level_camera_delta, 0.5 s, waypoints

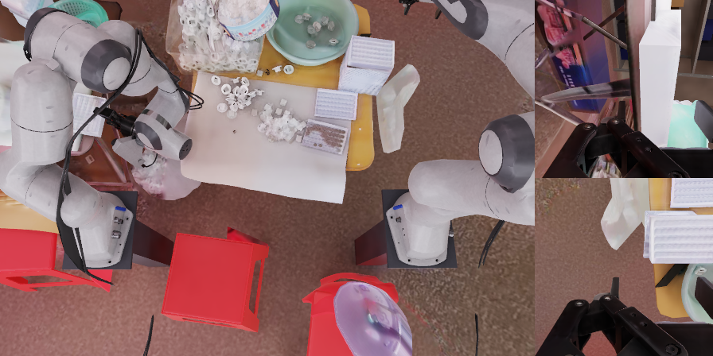R 385 909 696, 0 100 -1, -99 0 16, 74. L -542 1259 575, -87 25 43, -23 -97 10, 68. Camera 1251, 0 96 28, 100 0 0

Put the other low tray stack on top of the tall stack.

R500500500500500500499 L498506500499499500501
